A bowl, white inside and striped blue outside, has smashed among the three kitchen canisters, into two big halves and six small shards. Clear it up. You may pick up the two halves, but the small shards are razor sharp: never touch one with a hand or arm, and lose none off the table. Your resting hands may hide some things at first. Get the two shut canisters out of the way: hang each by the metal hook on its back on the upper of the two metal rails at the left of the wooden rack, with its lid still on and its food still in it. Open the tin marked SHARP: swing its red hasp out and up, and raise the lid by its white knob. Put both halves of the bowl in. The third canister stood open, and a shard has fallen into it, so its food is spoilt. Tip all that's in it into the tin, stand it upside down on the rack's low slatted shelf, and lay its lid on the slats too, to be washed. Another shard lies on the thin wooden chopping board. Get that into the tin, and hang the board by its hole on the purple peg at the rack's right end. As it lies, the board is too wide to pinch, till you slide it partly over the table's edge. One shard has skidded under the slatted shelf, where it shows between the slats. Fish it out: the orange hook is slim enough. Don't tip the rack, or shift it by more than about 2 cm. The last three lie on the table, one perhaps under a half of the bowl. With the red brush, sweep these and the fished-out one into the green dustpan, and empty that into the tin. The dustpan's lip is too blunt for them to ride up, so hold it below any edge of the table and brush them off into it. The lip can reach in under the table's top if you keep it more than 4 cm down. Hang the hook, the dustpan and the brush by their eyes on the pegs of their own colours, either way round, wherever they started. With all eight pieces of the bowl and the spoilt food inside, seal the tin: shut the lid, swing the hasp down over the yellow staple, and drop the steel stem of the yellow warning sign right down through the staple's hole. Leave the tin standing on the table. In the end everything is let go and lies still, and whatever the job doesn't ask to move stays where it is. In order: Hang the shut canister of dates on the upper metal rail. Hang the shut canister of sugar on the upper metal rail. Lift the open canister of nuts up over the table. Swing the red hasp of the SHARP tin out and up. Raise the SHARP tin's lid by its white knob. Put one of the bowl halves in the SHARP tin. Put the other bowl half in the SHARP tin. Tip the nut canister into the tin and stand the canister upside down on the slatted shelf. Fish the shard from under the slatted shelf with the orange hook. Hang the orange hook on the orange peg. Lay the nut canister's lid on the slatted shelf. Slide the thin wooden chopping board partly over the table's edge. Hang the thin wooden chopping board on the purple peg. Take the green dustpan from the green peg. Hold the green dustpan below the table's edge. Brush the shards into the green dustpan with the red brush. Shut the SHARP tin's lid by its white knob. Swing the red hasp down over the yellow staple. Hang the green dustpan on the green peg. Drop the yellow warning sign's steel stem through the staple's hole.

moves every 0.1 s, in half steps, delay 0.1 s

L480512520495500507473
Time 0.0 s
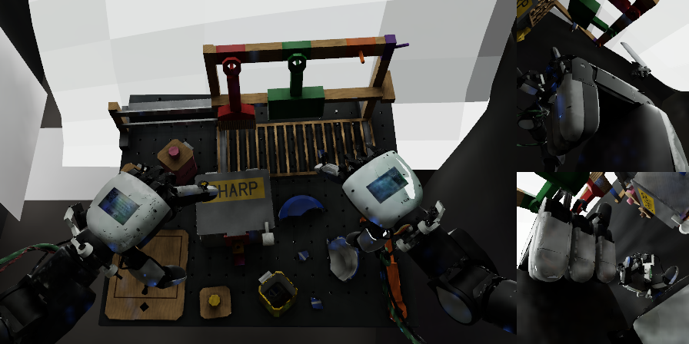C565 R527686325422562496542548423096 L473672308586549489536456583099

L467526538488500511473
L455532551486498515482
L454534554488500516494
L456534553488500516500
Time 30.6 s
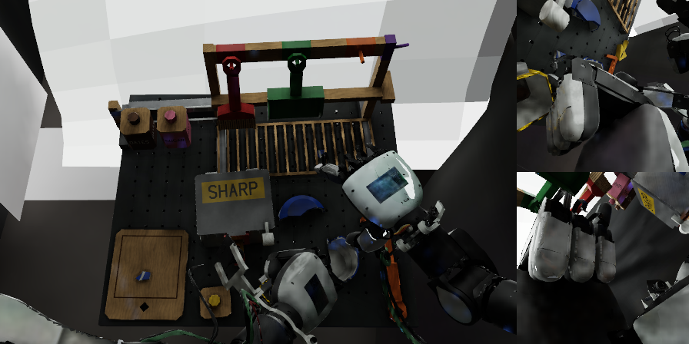C565 R527686325422562496542548423096 L504702293500600499574500567047

L500498503501500501460
L500498503
hold
hold
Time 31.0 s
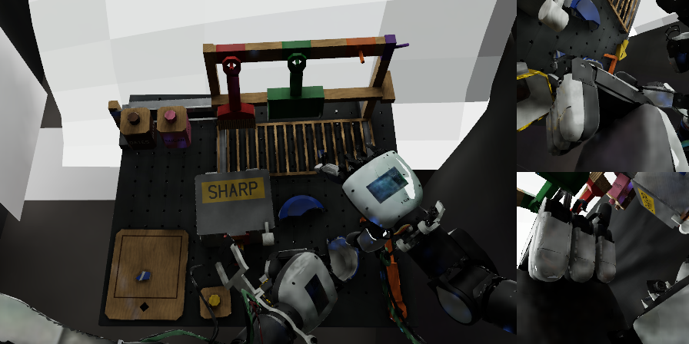C565 R527686325422562496542548423096 L504701293500600500575501567047

hold
R499496523504514496460 L500476500
R499494547510528491460 L501454501
R489494545505532490460 L484438503
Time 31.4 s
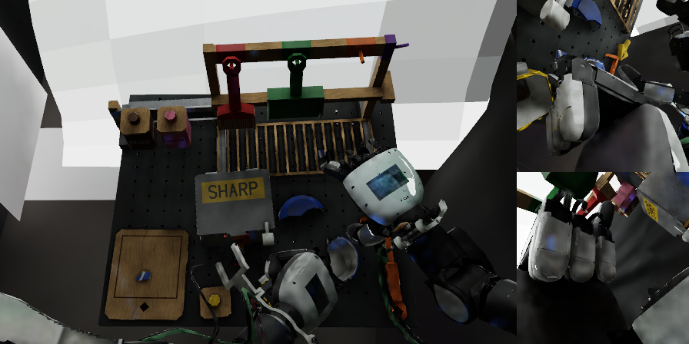C565 R530686330426567508536550421069 L504699293498600498575503566047

R481498533501530489463 L460434509503504497490
R477500513497516497475 L461460508
R476504503495508497488 L449476508501500499490
R487506504495512488500 L435482505500504500490
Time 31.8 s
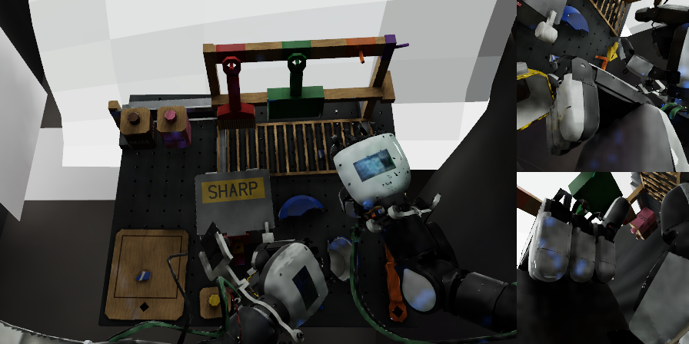C565 R529685335433572519527548417033 L498691293500600499576501564047

R486506505492514488500 L420480507503506500490
R477506499491512490500 L412478512503504500490
R475508493488508487500 L410478511503504500490
R472508490488506487500 L413482508501504501490
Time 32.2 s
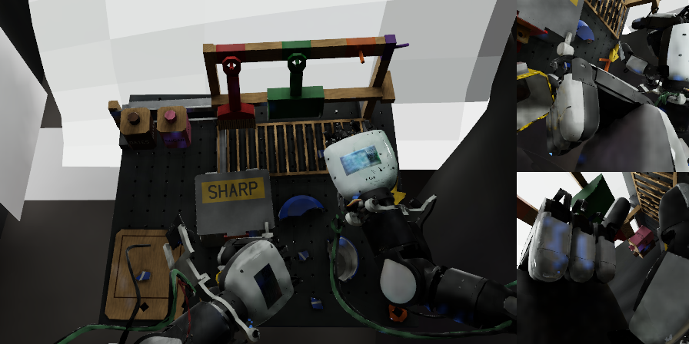C565 R529687336445581522523540411033 L485687294501600499580500560047

R468508483487504485500 L413482508501506501490
R467506478485502484500 L413480508501506501490
R466506477485498486500 L420482507
R463502474485494486500 L419482505501502501490
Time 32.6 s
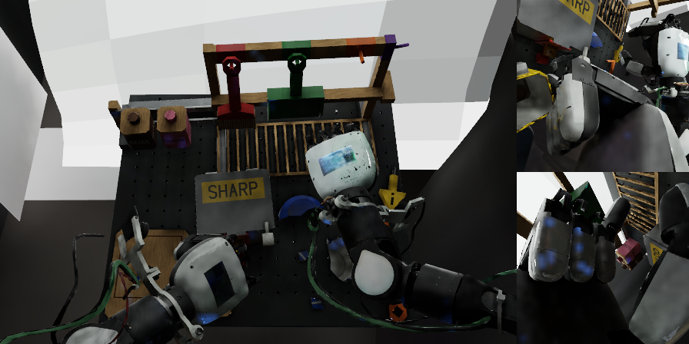C565 R525688333457589516525528407033 L471684295500600499583500555047

R463502471484492482500 L418480504501506501490
R463500474485492486500 L422482506
R461498471487488488500 L417482507503502503490
R464496468485486484500 L416482505501504501490
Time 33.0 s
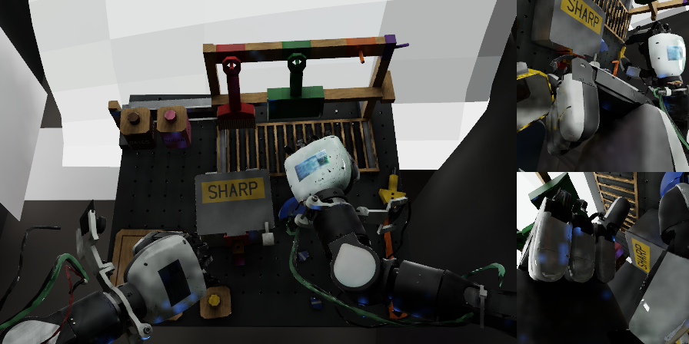C565 R520689329469595505533515407033 L458681295499600500586501550047

R464494468487486485500 L418484504500504500490
R462492470489484488500 L416482505501504501490
R465492470488482487500 L415482504500504500490
R465492470488482487500 L416482502501504501490
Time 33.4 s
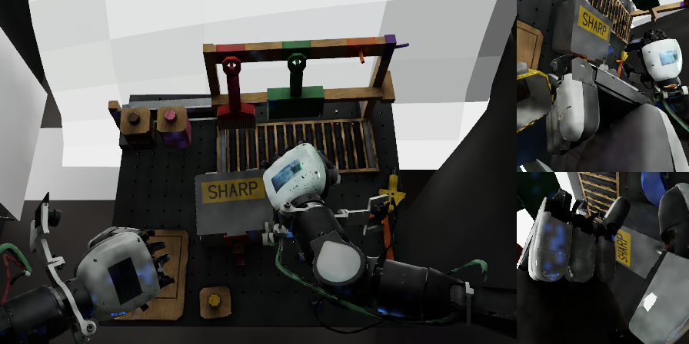C565 R516688323481598494543502410033 L444678296500600499589500545047

R461488465489478485500 L443488502
R458484459488472484500 L474494501
R456482456488466484500 L494498500
R459482457489466485500
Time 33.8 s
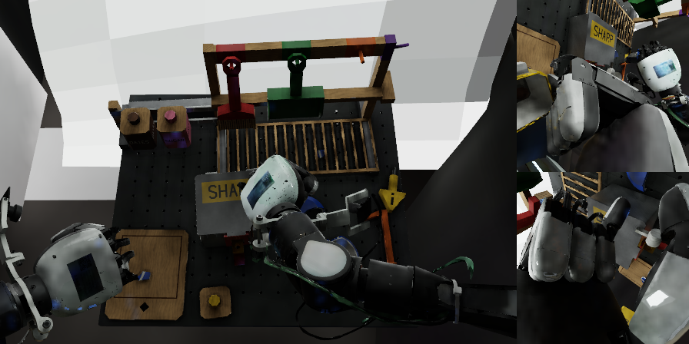C565 R510685316497599484558489419033 L436676296499600500589501546047

R463484458492466488500
R464486460492464488500
R467490466495462491500
R468492467496462496500
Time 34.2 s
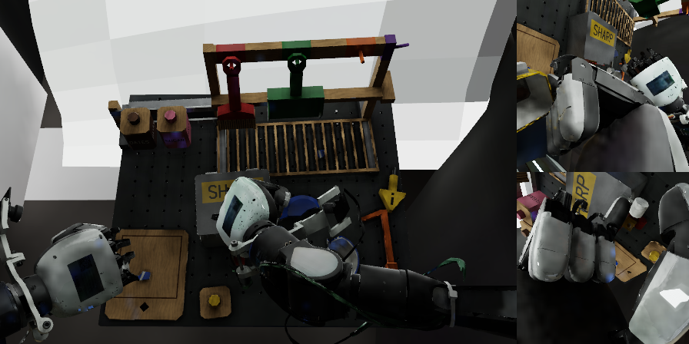C565 R503683309512597481574478437033 L436676296499600500589501546047

R468500473499462499500
R466504477500462503500
R468514488503464506500
R469524493505466509500
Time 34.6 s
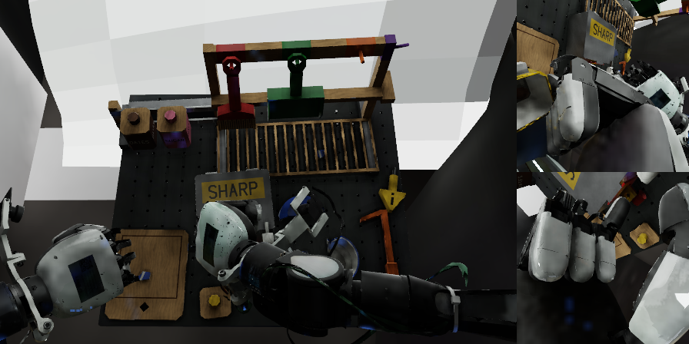C565 R496683306516598486589480459033 L437676296499600500589501546047

R473534500507466510500
R476538506508466512500
R481542509509468513500
R487544509511470512500
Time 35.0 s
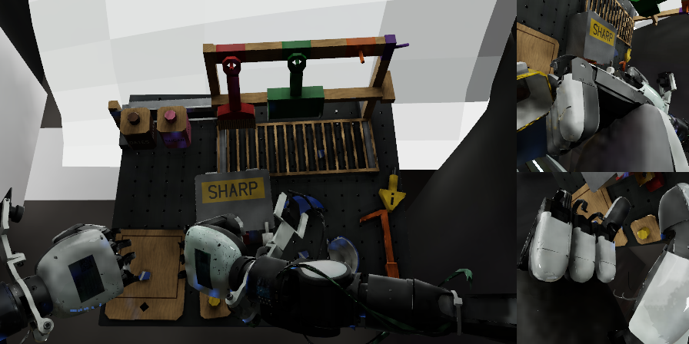C565 R489689305510599496598489483033 L437676296499600500589501546047

R495530507507482507500
R498524507507484505500
R495522510510482505500
R493522507510482505500
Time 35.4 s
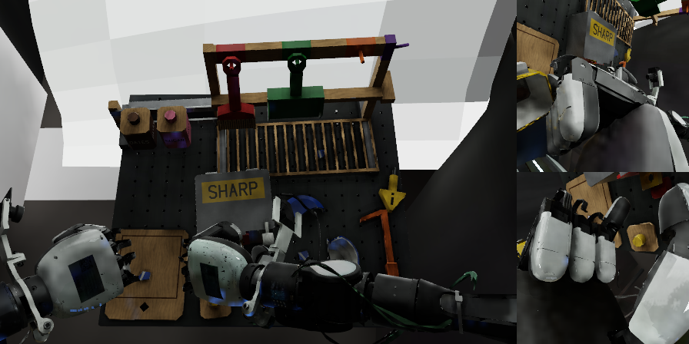C565 R487694306505600504600495497033 L437676296499600500589501546047

R498520504505488503500
R497516505505490503500
R495512507510490505500
R495514507510488505500
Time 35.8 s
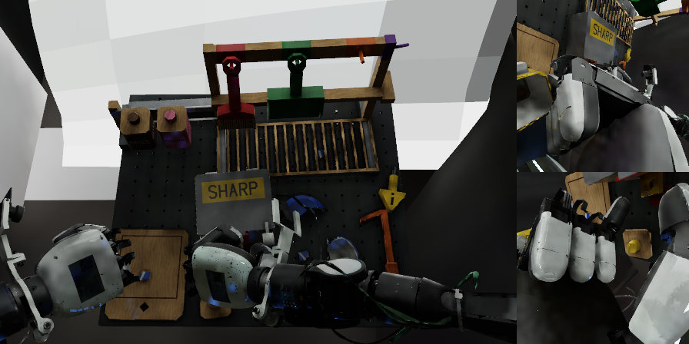C565 R487697308502599513600497505033 L437676296499600500589501546047

R497518503505490503500
R495516507510490502500
R498510504504494502500
R500506503
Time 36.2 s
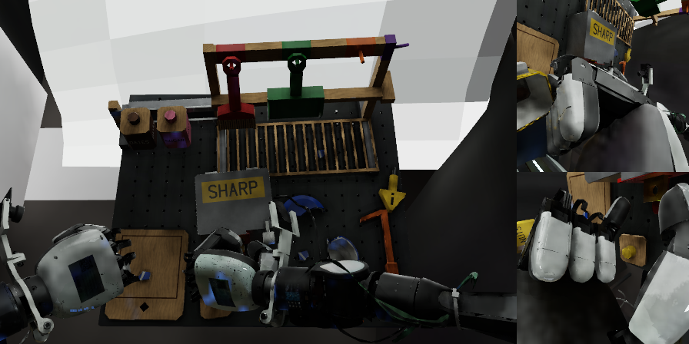C565 R486699308500599516599499511033 L437676296499600500589501546047

hold
hold
hold
R501510501494500500500
R501520501489500499500
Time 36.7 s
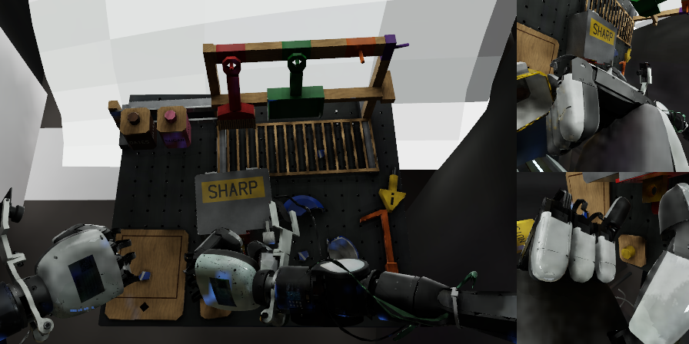C565 R486700308499599514599499511033 L437676296499600500589501546047

R501524504487500498500
R500524503487500498500
R499518501490498498500
R499516501490498498500
